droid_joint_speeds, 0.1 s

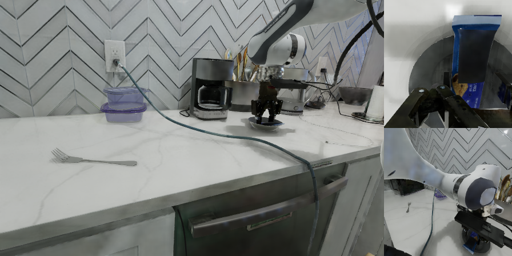R joints -51 32 23 -91 -13 116 -17, 569 -355 20, -7 2 -100, 13 99 1, 58. Camera 50 328 251, 79 -52 -31, -53 -84 6

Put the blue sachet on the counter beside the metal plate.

[-0.03, -0.03, 0.02, -0.05, 0.01, 0.05, 0.00, 0.79]
